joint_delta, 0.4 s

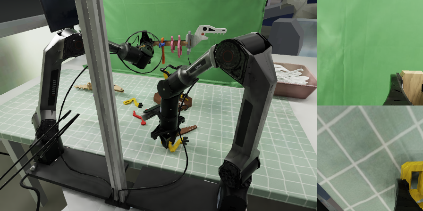R joints 56 94 -46 1 46 -4, 143 -79 28, -1 0 -100, 87 -50 -1, 25. L joints -37 112 -80 -71 -56 -41, 518 127 265, 96 27 -2, 0 10 100, 24. Camera -390 -207 531, 81 25 -54, 29 -96 0

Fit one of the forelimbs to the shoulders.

R433445486598433473475 L500500500500500500476
